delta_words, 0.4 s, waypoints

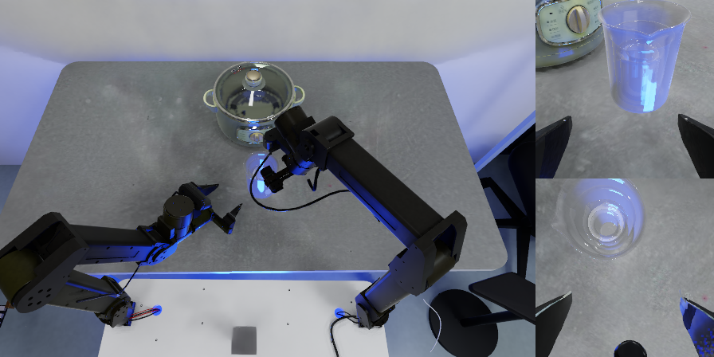R 60 681 393, -17 95 27, 84 0 54, 87. L -103 782 374, 61 39 69, 75 0 -66, 87. Camera 859, 1 87 48, 100 -1 0

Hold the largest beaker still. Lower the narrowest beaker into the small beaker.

R right 5 up 4 near 1 tipaway 0 open 1 L left 14 up 10 near 6 ccw 1 tipleft 1 open 1
